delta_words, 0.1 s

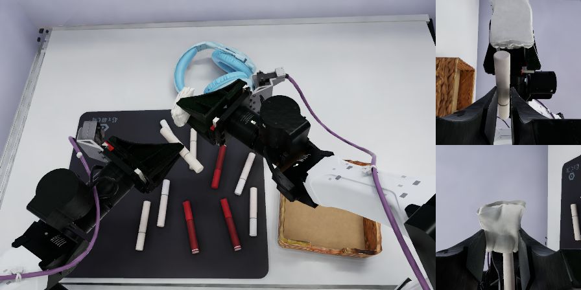R -78 514 333, -76 5 65, 4 100 -4, 37. L -98 520 254, 63 3 77, 1 -100 3, 14. Camera 737, -4 89 45, 100 4 0

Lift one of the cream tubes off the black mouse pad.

R left 17 down 5 near 15 ccw 2 close 37 L close 14
